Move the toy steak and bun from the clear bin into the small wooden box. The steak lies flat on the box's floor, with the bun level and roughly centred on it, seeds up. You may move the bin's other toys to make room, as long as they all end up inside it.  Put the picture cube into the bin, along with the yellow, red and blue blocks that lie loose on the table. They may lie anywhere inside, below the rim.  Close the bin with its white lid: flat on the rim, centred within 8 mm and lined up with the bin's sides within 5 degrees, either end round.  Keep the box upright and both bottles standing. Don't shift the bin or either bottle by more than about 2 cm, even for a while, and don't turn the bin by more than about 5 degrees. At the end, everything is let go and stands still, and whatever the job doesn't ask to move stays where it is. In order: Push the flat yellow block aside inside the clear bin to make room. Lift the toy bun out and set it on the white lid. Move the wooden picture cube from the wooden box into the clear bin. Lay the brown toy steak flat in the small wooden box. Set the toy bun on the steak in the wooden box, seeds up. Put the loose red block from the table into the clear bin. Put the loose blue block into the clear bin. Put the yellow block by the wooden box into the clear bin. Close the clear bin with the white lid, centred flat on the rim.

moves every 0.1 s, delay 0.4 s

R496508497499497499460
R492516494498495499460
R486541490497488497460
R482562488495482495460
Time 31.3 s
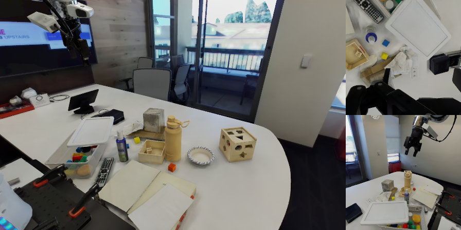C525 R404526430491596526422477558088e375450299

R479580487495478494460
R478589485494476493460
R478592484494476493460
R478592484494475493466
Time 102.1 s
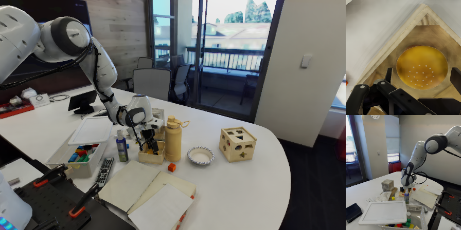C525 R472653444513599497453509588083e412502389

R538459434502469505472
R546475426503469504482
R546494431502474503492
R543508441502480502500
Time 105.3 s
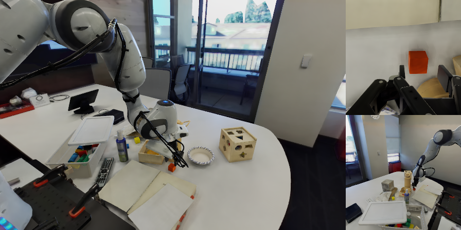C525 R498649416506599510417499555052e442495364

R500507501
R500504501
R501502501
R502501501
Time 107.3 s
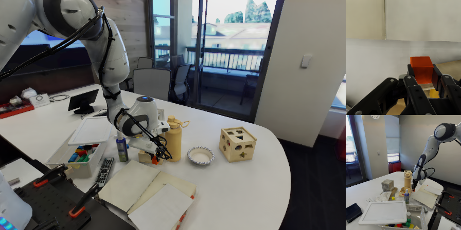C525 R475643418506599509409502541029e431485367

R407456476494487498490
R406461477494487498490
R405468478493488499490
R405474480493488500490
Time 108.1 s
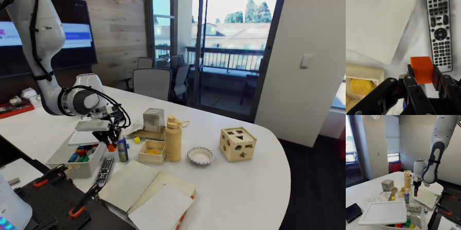C525 R424621414512599502401511511029e393461361

R457552489494493498490
R472571493496495498490
R488574497497498498490
R498571499
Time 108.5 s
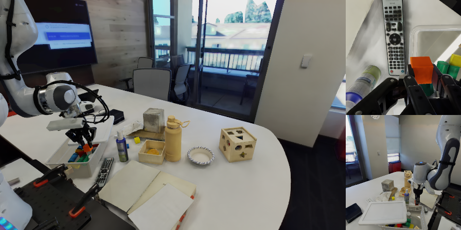C525 R396621413512599499401512496029e381460359

R504556501
R506542502
R506527501
R505517499
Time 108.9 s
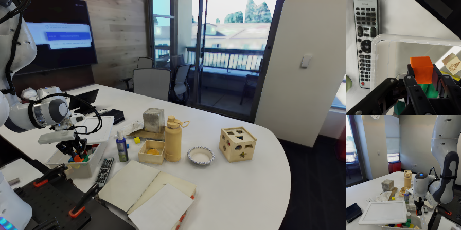C525 R386637410513599496401512489029e374470371

R503508499
R502503499
hold
R502498500
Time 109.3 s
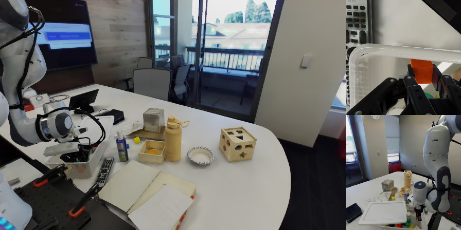C525 R387650409514599495402513488029e371482382

R502498500
R502498500
R501498500
hold
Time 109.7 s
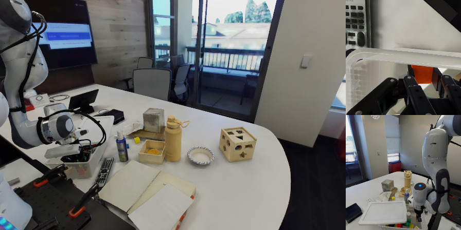C525 R387652409514599495402513488029e371484383

hold
hold
hold
hold
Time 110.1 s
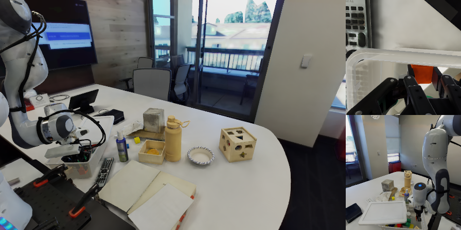C525 R387652409514599495401513490029e371484383

hold
R500498499500500500514
R500498499500500500511
R500498497500500500511
R501498495
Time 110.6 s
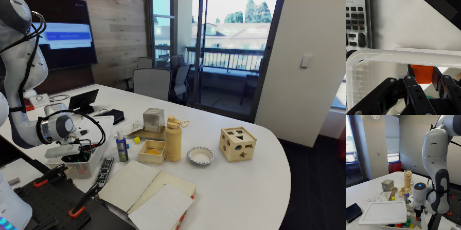C525 R387652409514599495401513490029e371484383

R499485495
R498472495
R498446500500503500500
R499423504500505500500
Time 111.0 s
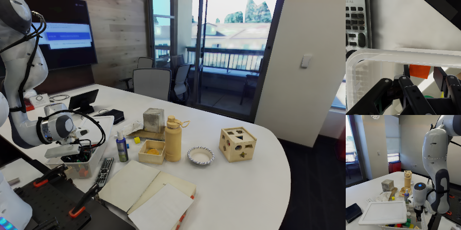C525 R387652409514599495401513490040e371484383

R510413520500515500510
R518410534501525501509
R530425548502535502506
R539442557502542503500
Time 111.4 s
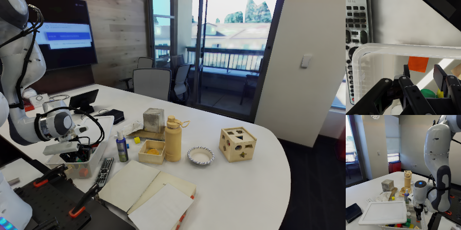C525 R387646410513599496401513492040e372478379

R548465563502547503500
R553483567501549503500
R555502568501549503500
R555516569501549503500
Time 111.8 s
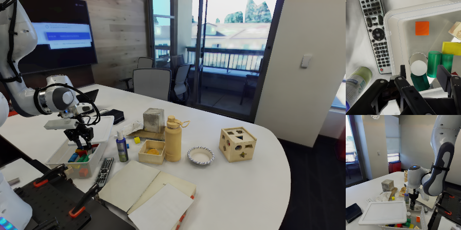C525 R392622422510599497402511518049e378463364

R555533569500548502500
R555544568500547502500
R546560560499539502500
R537573553499531501500
